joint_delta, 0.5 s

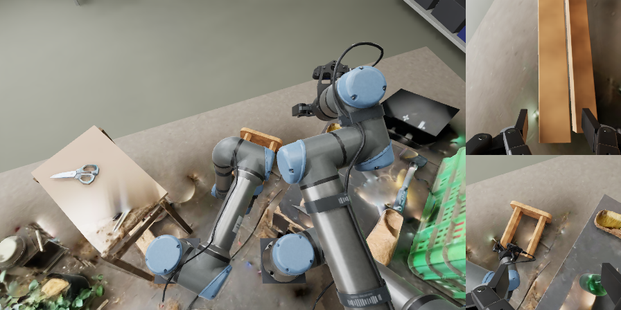R joints -72 -55 -111 -78 81 15, 376 -263 844, 47 -2 -88, 0 -100 2, 88. L joints -115 -175 -102 42 124 16, 535 -26 112, 66 31 -68, -26 -76 -60, 55. Camera -88 -24 1460, 47 1 -88, 0 -100 -1

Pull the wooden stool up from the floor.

L508492512500496507501
